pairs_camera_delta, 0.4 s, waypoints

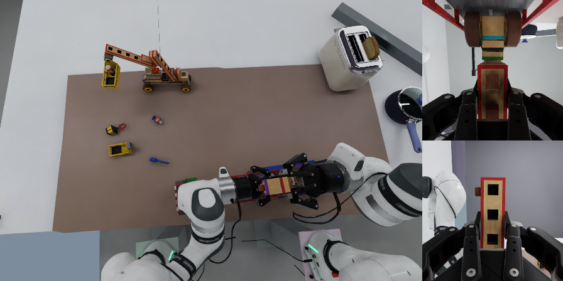R 157 104 453, -95 5 -32, -13 -97 22, 32. L 234 146 675, 98 -10 19, -14 -96 23, 32. Camera 934, 1 -23 -97

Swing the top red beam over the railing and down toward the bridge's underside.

R: position x=+1 y=+0 z=+0 rotation rx=+0.1 ry=+0.2 rz=+0.0 grip=-32 | L: position x=-1 y=+0 z=-1 rotation rx=+0.1 ry=-0.4 rz=+0.1 grip=+24
